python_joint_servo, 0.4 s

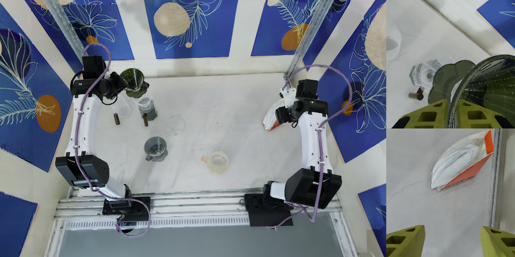R joints -14 73 74 -59 1 -24, 304 -387 235, 49 -14 -86, 11 -97 22, 47. L joints 3 89 98 -54 11 -36, 419 293 326, 71 -14 -69, 36 -77 52, 6. Camera -187 -2 971, 51 1 -86, -2 -100 -3
right.servo_j([-0.240, 1.279, 1.291, -1.037, 0.020, -0.415])
right.gripper.move(0.047)
left.servo_j([0.056, 1.548, 1.716, -0.950, 0.189, -0.624])
left.gripper.move(0.006)

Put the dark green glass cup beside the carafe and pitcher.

right.gripper.move(0.048)
left.servo_j([0.303, 1.750, 1.921, -0.901, 0.225, -0.603])
left.gripper.move(0.000)
